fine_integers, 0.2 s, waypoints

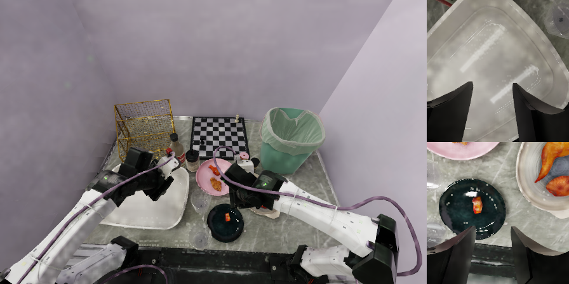R 189 -88 149, 44 6 -89, 15 -99 1, 45. L 226 217 167, 50 -32 -81, -69 -71 -15, 51. Camera -75 20 809, 63 1 -77, 4 -100 3
18910,-8803,14935,-30268,-2314,-7172,4506,22577,21658,16712,26580,-11576,9324,5093

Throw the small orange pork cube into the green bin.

17452,-7403,12329,-30601,-1863,-7009,4518,21798,22011,16500,26485,-11618,9111,5114
